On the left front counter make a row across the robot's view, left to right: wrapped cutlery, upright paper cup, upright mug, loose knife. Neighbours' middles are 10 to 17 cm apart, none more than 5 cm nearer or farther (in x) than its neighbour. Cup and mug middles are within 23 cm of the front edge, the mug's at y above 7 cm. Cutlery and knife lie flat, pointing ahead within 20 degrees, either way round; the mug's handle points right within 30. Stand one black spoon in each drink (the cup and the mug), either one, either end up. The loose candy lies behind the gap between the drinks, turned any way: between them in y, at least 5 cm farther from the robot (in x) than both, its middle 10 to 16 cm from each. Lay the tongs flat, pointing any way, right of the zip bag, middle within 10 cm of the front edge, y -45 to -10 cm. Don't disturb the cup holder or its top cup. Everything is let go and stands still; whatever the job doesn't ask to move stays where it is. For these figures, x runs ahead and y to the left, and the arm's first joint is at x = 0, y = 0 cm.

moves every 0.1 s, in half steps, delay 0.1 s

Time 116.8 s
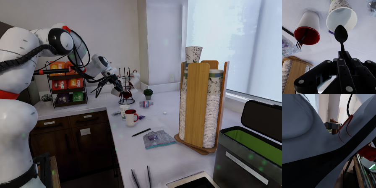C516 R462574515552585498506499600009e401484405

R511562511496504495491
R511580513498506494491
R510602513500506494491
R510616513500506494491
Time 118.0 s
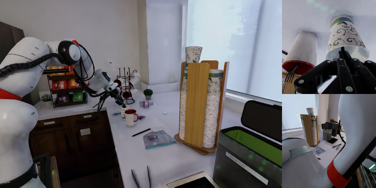C516 R461602516551586496506501600009e404495413

R511510506500506494491
R513510506500506494491
R511510506500504494491
R507510506500504494491
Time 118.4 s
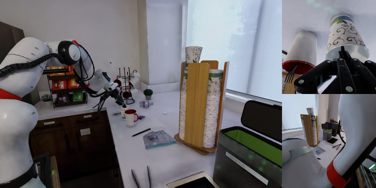C516 R462602516552585496507500600009e403495413

R504506505
R501502504
hold
R503496497
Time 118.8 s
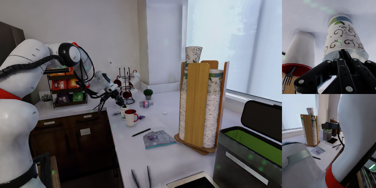C516 R462604517554584496508500600009e402497415

R502496495
R500498496
R499500496
R499500496
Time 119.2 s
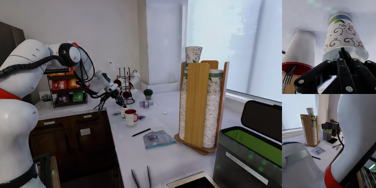C516 R463604517555584495509500600009e402498415

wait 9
R499500496499500503516
R499498496499500503516
R499498496499498503515
R497496499499498503505
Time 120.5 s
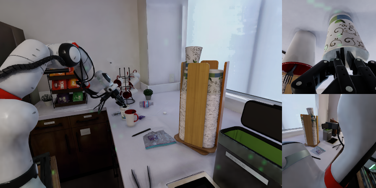C516 R463604517555583495509500600022e402498415

R491470499
R487444499
R478412487499498503513
R469390476499500503513
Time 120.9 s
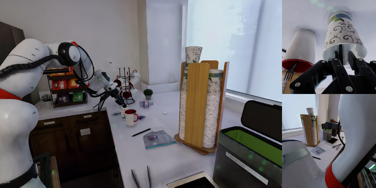C516 R462602517555583495509500600025e402497415

R460396436499500503540
R452410399499500503530
R442430362497498503540
R436442336499498503540
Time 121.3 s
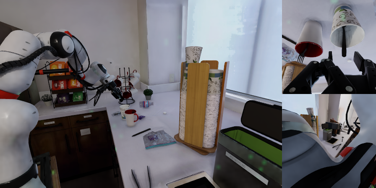C516 R459587513555583495509500600048e400487408

R440450341501500502530
R443454353504500500520
R452458381507500502510
R461462406507498502500
